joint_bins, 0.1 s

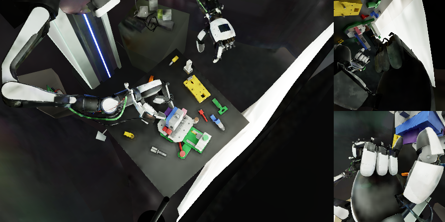R joints -22 -60 57 -79 29 -69, 473 -52 156, 51 8 -86, 13 -99 -2, 30, tips 37 102 70, 39 46 75, 22 74 5, 36 74 -9, 47 74 -25. L joints 71 -34 53 -15 -63 30, 419 240 146, 8 -88 -46, 98 -2 21, 59, tips 43 -115 77, 41 -29 81, 28 -73 16, 41 -70 3, 56 -67 -11. Camera 691 -271 1244, -19 19 -96, 70 71 0

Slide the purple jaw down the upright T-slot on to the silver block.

127 128 128 130 129 126 0 128 128 128 128 128 128 128 128 128 128 128 128 128 128 128 128 128 128 128 128 128 167 128 128 128 128 128 128 128 128 128 128 128 128 128 128 128
